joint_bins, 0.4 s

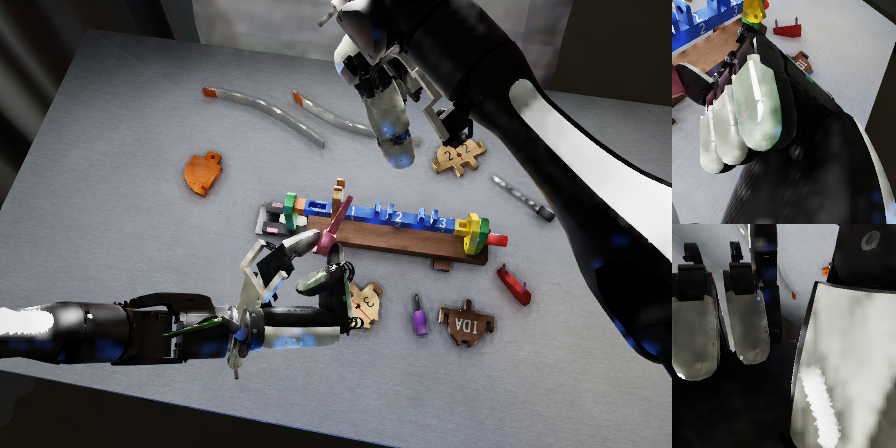R joints 9 -113 108 -14 -70 -55, 491 -4 230, -51 3 -86, -85 -19 49, 51, tips 38 112 70, 42 39 79, 24 77 -1, 40 74 -13, 55 71 -26. L joints 57 -55 46 -145 35 -24, 398 67 117, 94 -11 -32, -22 -91 -34, 13, tips 21 -90 81, 23 -53 86, 15 -74 14, 32 -73 3, 49 -72 -7. Camera 152 16 750, 40 6 -92, 14 -99 0

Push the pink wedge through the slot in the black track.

128 128 128 130 126 127 239 126 140 128 126 116 130 128 128 128 128 128 128 128 128 128 186 120 136 101 186 86 0 128 128 128 128 128 128 128 128 128 128 128 128 128 128 128
